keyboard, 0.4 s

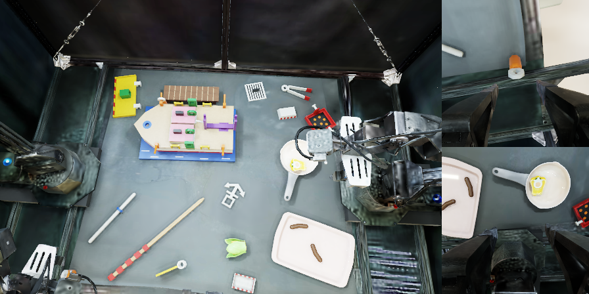R 270 665 207, -17 99 2, 5 -1 100, 57. L -415 807 -47, -1 100 0, -20 0 -98, 46. Camera 899, 0 94 35, 100 0 0

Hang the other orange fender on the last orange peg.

L> d1 f16
